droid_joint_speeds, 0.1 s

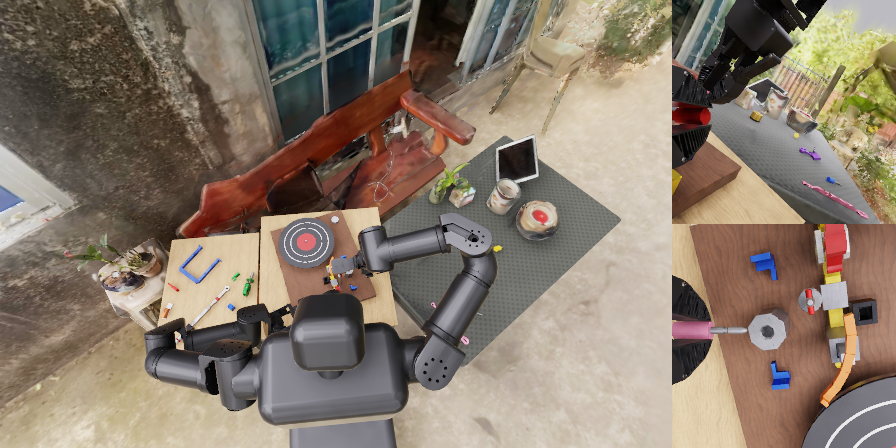R joints -119 -39 118 -134 -76 69 5, 372 -142 119, 25 1 -97, 96 10 25, 14. L joints -40 66 -92 -133 -23 1 17, 264 -37 129, 37 -93 -9, -48 -11 -87, 14. Camera -93 -20 1300, 49 -3 -87, -9 -100 -2

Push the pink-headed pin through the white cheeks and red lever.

[0.17, 0.19, 0.02, -0.30, -0.06, -0.19, -0.35, 1.00, 0.00, 0.00, 0.00, 0.00, 0.00, 0.00, 0.00, 1.00]
